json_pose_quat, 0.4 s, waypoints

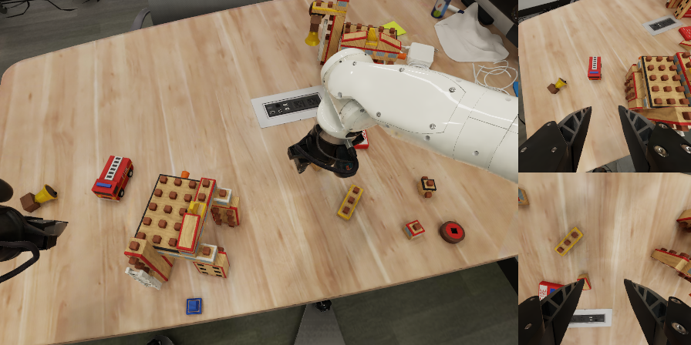R 502 -252 164, 12 4 -99, -5 100 3, 59. L 457 255 223, 46 -21 -86, -41 -91 0, 41. Camera 171 -46 744, 50 -12 -86, -24 -97 0
{"right": {"position": [0.502, -0.252, 0.164], "rotation": [0.061, -0.022, 0.998, 0.016], "gripper": 0.059}, "left": {"position": [0.457, 0.255, 0.223], "rotation": [0.057, 0.943, -0.204, 0.259], "gripper": 0.041}}

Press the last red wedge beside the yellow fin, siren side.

{"right": {"position": [0.583, -0.315, 0.064], "rotation": [0.131, -0.112, 0.985, 0.016], "gripper": 0.060}, "left": {"rotation": [0.057, 0.942, -0.203, 0.259], "gripper": 0.042}}
